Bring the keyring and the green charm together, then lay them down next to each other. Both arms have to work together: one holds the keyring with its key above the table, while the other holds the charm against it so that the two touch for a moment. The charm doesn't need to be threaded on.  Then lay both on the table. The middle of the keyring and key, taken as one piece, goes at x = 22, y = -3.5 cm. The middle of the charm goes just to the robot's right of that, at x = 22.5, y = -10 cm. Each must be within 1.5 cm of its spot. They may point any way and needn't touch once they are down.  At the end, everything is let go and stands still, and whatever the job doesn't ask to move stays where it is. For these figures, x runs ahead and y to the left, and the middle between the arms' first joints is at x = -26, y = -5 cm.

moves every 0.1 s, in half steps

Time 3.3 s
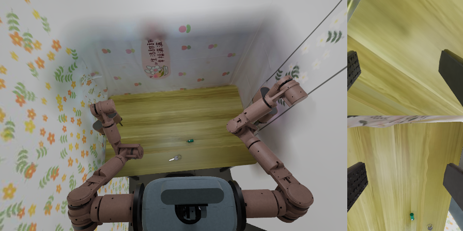C566 R604732347501600496505496400082e566701322 L397773347499600505571497570081e423742302

R487512502500498504500 L518504496498512501500
R473524504499494507500 L539510494498524501500
R450542507497490513493 L573518486496542500494
R433556509495488518493 L595524480494556501494
R418566505495486521492 L609524473493564499492
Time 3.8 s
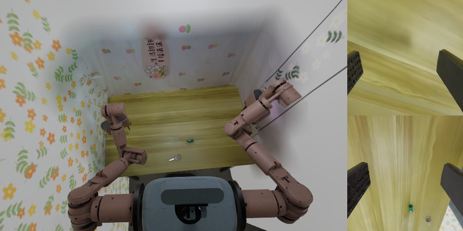C566 R593741349490599494511495401075e563705320 L412777344499600502590500544075e428745298

R411570501497486521494 L616524469495566498494
R410568498498486519492 L616522468496566497493e528524466
R406566495498488519494 L618520464496570496494e518522469
R407564488497490517492 L614516464497570495493
R405564484499490516493 L615514461500570491494
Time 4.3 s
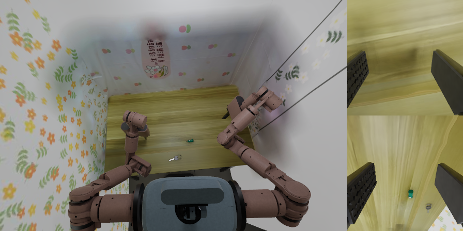C566 R570757348473596491519496402062e557718311 L440782335502600498599497484064e434750290

R405562480500492513491 L616512459502570490492
R404558478500492513494 L614508459503568492494
R402554473500492513492 L615506457505570491493
R403552470501494511494 L614504455507570488494
R404550467500496509492 L610500452509568487493
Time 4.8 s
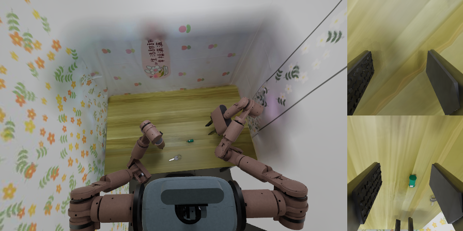C566 R545771342463592490522498402049e556735298 L468783323509600498570492429052e436753286

R402548464500498509494 L613498449510568488494e497500504
R410540462501498506493 L606496452513564489493e493496512
R412536461502498504494 L598494454514562488495
R431526469502498504495 L575494463511546490500
R451520477 L556494474508532494500e495488521
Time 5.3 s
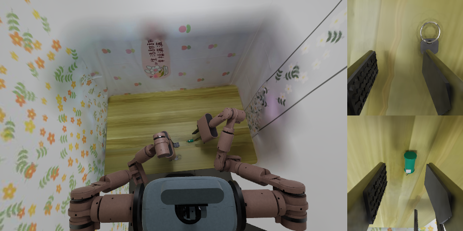C566 R525780334459591491521499402040e556745286 L492783312518598501526496403045e437753287

R474510488e507512488 L531496487504518496500e492490520
R491502495e507506496 L510498497502506499500
L504498500
R496500500 L506498499
R496500500 L506498499
L507498501
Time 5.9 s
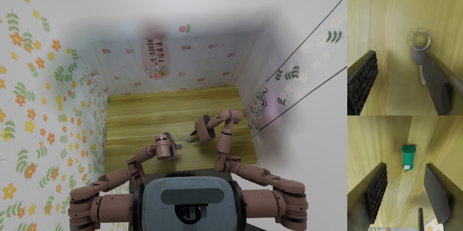C566 R523780333458590490521499402039e557747285 L494782311519598501521497402045e436752289

L504500500
hold
hold
R496508496 L503504487
R492518493500502500500 L505508473499500503500
R489532492 L506526463496500504500
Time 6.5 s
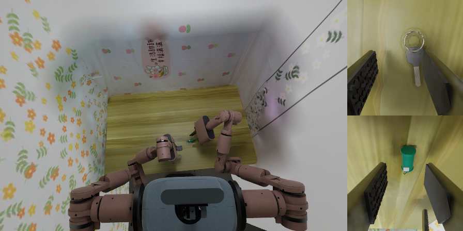C566 R522783332458591491521500402039e557748283 L495784308518598501521497402045e436753288

R489540492e532530484 L507540461496502504500e491514487
R495532494e544530494 L503538474e483512493
R501524497 L499530489
R502518499 L498522496
R500514500e530514503 L499516498499500503500
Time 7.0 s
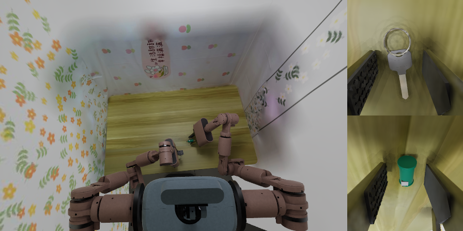C566 R520789331458590491520500402039e562752281 L495791303516599499520495402045e434755285

R499506498e529512506 L500508500
R504504500
hold
hold
hold
R500500500500502500486 L500502500500500500486
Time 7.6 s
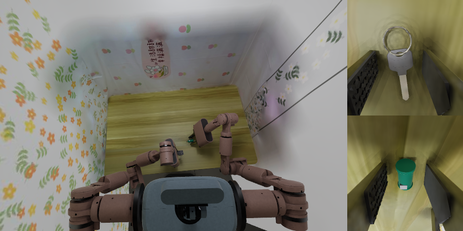C566 R521790331459591491520499402035e566754282 L495792303515599499521496402041e434755285

R500500500500502500486 L500504500500500500486
R500500500500500500483e530508512 L500502500500500500482
R500500500500500500487e539508516 L502500499500500500486
R506500504502498499480 L501500497500500500474
R500500500500500500482 L499498498500500500476
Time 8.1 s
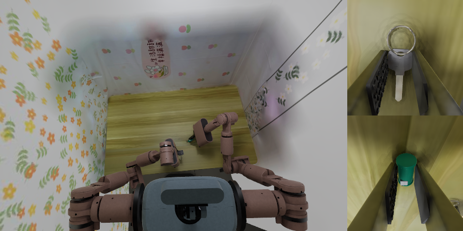C566 R520790332458590492521500402017e570754283 L495792304516599499521496402023e434755285

R497500499498502501483 L500498500499500498477
R499500498498500501483e528504511 L500500500499500498477
R499500498500500500483e525504510 Le507502492
Le507502492
hold
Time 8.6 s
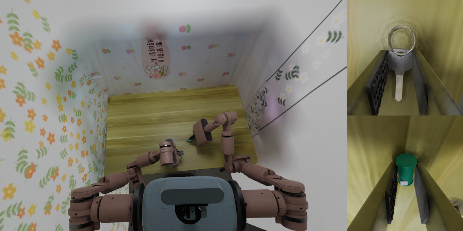C566 R520790331458590491521500402017e572755284 L496792303516599499520496402023e434756284

hold
hold
hold
hold
hold
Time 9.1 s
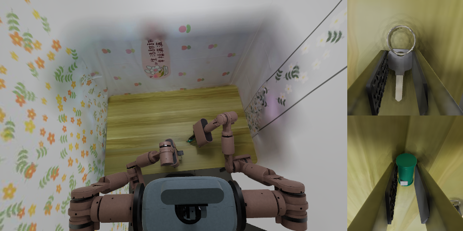C566 R520790331458590491520500402017e572755285 L496792303516599499520496402023e434755285

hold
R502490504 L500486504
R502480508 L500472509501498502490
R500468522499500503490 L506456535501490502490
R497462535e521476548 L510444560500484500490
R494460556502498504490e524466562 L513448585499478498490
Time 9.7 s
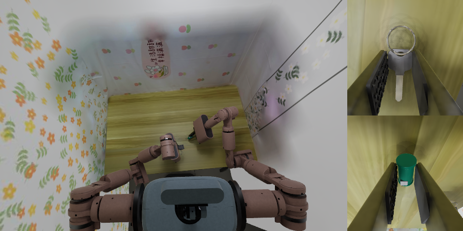C566 R520783336457590490520499402017e573750292 L497783312516599500528495404013e439749290

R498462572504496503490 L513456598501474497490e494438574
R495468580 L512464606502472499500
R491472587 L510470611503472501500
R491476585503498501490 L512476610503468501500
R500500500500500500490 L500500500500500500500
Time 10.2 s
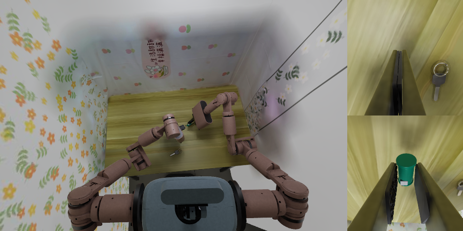C566 R519777355456589491521501402017e575738305 L499776335516599504550496413000e438735305

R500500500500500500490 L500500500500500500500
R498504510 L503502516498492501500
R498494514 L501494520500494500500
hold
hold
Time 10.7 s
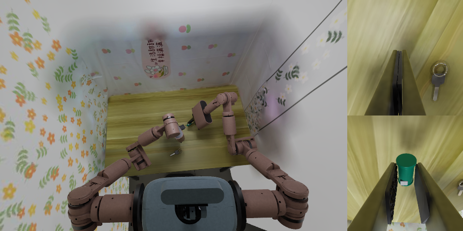C566 R518777355456589491522501402017e574738305 L499776336515599504551495414000e438735305

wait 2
L498504483501502502514
L497510466500502504509
L494520438500504509521
L493528419499506512517e500522482
L492544411498508514523e499528476
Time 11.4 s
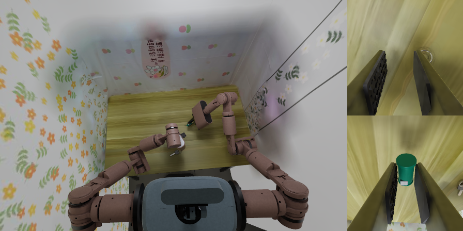C566 R518777355456589491522501402017e574738305 L499781323509600503549498413032e439740301

L486554418498508514517
L490550447497504508508
L494542474
L494530492
L496518497499500503500
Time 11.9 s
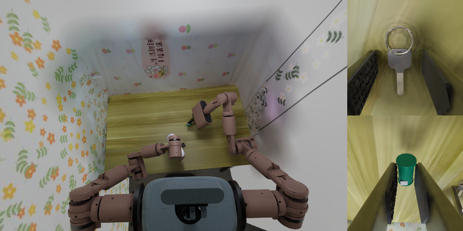C566 R518777355456589491522501402017e574738305 L496791313503600501546500411045e437746296

L497512499e508510485
L497510499e508512480
L501506497
hold
hold
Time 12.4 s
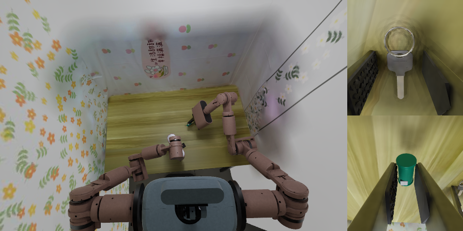C566 R518777355456589491522501402017e574738305 L496792313503600502546500411045e438747294

hold
L500502500500500500486
L500504500500500500486
L501500502500500500481
L498500501500500500486
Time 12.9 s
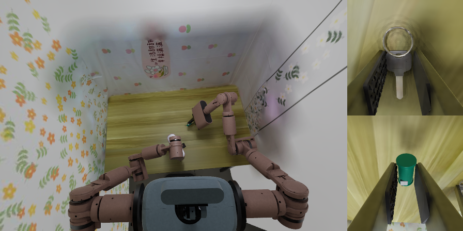C566 R518777355456589491522501402017e574738305 L496792312503600501546500411025e438747293

L498498501501500502474
L498498501500500500476e508504489
L500498500500500500477e506506490
L501500497500498500477
L502500499500500500477
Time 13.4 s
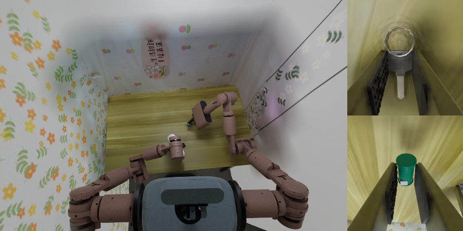C566 R518777355456589491522501402017e574738305 L496792313503600502546500411023e439747293

hold
R502498504 L500484504
R503496505497502499490 L503468510
R504494507495506498490 L516450537498496501490
R504492509494510496490 L526440561498492501490
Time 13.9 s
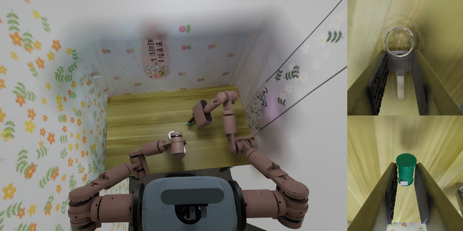C566 R519777356457590490519499402017e575736307 L498786317501600500548499412023e440740300

R502490521493510495490e511472526 L532442591500490500490
R497490530493508495490e510460533 L534450606500488500490
R495492540499500498490 L529460613501486497490
R491492540504496504490 L523468618504484496490
R493494535505494506490 L506482611510482493490
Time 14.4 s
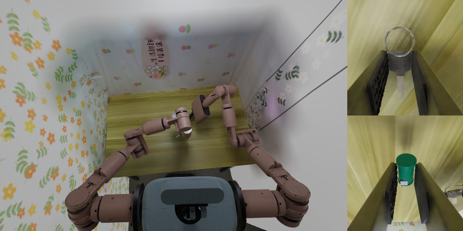C566 R517775364457590489517497402017e575729313 L506776343505600501558498419023e439714317

R494498529505494506490 L492488606513482489490
R495498521504496504490 L483498575513486489490
R495498513502496504490 L479502548511488490490e473536495
R499498507e513492509 L488502521506496495490e488532493
Re514498506 L497502504
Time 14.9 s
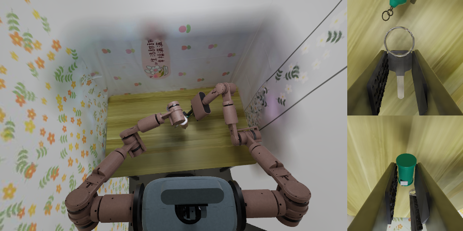C566 R516774368454588490521500402017e577726315 L502775358512599510566500424023e434715318

hold
hold
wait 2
R493500495
R488498490
R488498488
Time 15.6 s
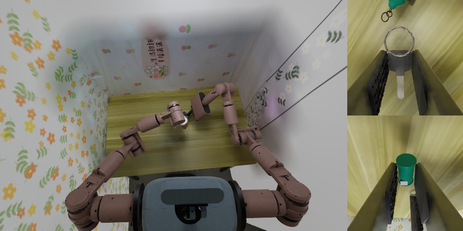C566 R516774367454588490521500402017e577726315 L503775358512599510565500424023e434715318

R487498487
R488500490
R492500493
R493500495e512502501
R493500495e514502502
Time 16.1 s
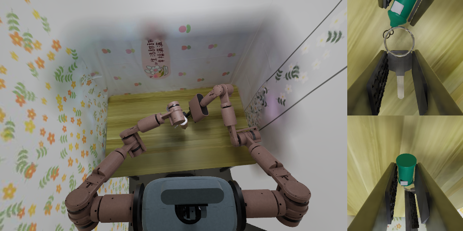C566 R512774365454588490521500402017e576728314 L502775357511599510565500424023e434715318

R496500497
hold
hold
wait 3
R513510503501500497490 L495508503497500504490
R523522506 L488518504495500507490
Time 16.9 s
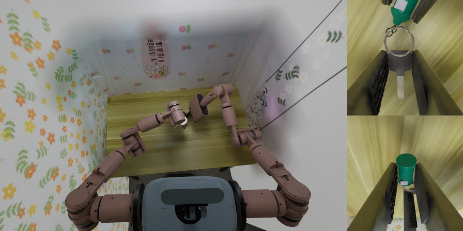C566 R514775365455589490521500402017e578728314 L501777358510599509565501424023e435714318

R523546493502500495490 L487542513490498512490
R518566478501500493490 L486564522488498512490
R508560480 L494558514493498508490e521474503
R503544492 L496540506
R502528499 L499528503
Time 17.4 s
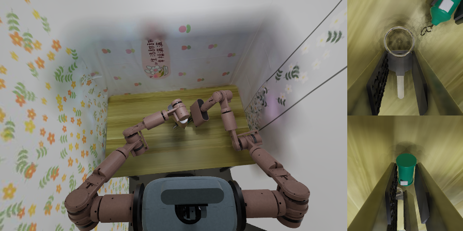C566 R516787362457590491521500402017e580734310 L499789361503600504566501425023e439710318

R502520499 L498520501
R502512499500500500515 L497510499500500500515
R500504500500500500515 L499504498500500500515
R500502500500500500508 L500502500500500500509
hold
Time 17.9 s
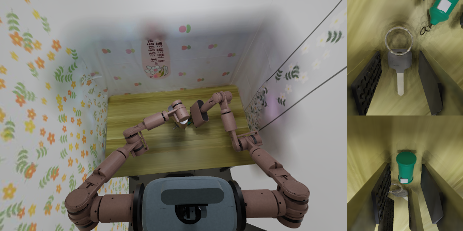C566 R516789362457590490521500402031e580735310 L500791361504600504565500424037e439710318

hold
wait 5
R503486501 L497486499
R504472500 L497472499
R516448501500500500508 L485448501500500500507
R530430501500500500508 L471430501500500500507
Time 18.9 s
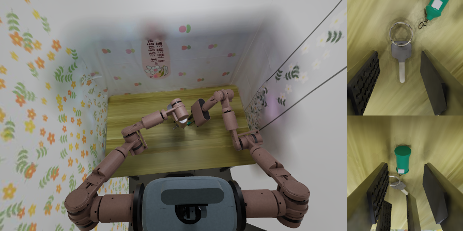C566 R519782362458590490522499402037e581734311 L498784360503600504565501424042e437709319

R547432506502502499530 L450432502500500500527e465516506
R561440506502502499528 L436440502500500500524e459528502
R553460503500500500525 L450464498500500500521
R538476504501500502516 L464478500500500500514
R519490502500500500505 L482490500500500500505
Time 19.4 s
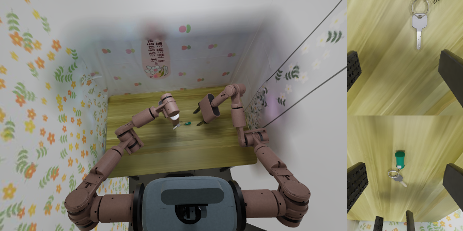C566 R530771363458590491521500402081e587732314 L486772361503600504565501424081e429711321

R507498501 L494498501
hold
hold
hold
hold
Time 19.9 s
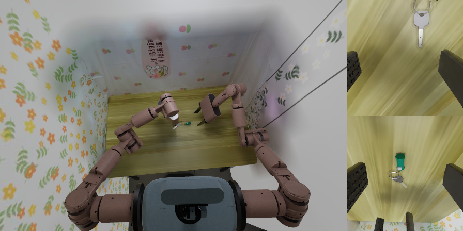C566 R531771363458590491521500402081e588732315 L486772361503600504565501424081e428711321

hold
hold
hold
hold
hold
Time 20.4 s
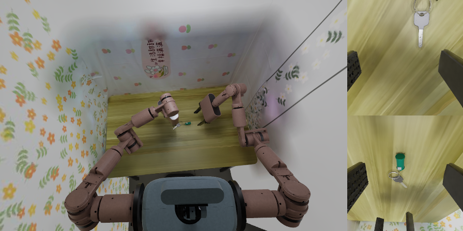C566 R531771363458590491521500402081e588732315 L486772361503600504565501424081e428711321

hold
hold
hold
hold
hold
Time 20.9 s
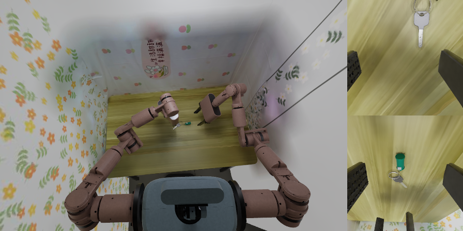C566 R531771363458590491521500402081e588732315 L486772361503600504565501424081e428711321

done
